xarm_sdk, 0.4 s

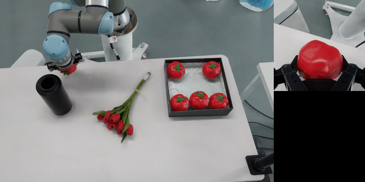R 399 -33 69, -28 -30 -91, -72 69 0, 79. Camera 834 496 973, -44 -19 -88, -41 91 1
arm.set_servo_cartesian([399.5, -32.7, 69.0, -180.0, -24.2, -133.7])
arm.set_gripper_position(769)

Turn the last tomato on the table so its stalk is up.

arm.set_servo_cartesian([399.9, -32.5, 91.0, -179.9, -24.1, -133.8])
arm.set_gripper_position(383)
